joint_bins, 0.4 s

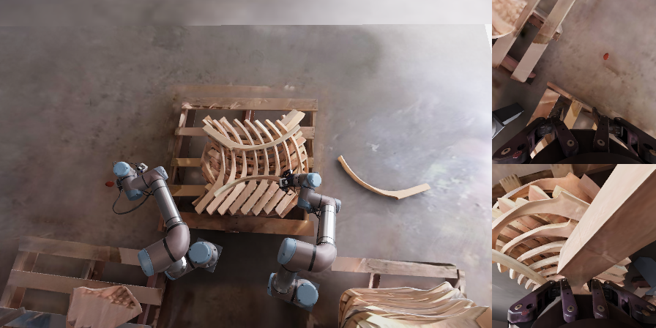R joints 95 -68 105 -130 -53 -87, 558 35 339, 0 60 -80, -100 -5 -4, 38. L joints 139 -87 102 -105 -89 95, 228 771 441, -1 -1 -100, 71 70 -1, 65. Camera -1 -15 2353, 28 13 -95, 35 -94 -3

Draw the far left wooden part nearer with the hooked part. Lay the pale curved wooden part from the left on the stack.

143 154 121 110 133 133 0 128 128 128 128 128 128 188
